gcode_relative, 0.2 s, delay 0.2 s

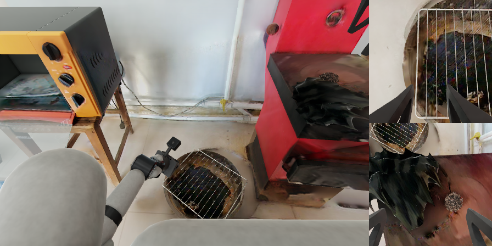R 503 -339 762, 22 27 -94, 97 -16 18, 89. L 500 122 245, 48 -39 -79, -62 -78 1, 38. Base. Camera 64 61 925, 71 2 -70, 1 -100 -1

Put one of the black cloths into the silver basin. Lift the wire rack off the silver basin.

T1 G91 G1 X0.0 Y0.0 Z-14.0
T2 G91 G1 X0.0 Y0.0 Z-14.0 A0.0 B0.0 C0.0 S38.6
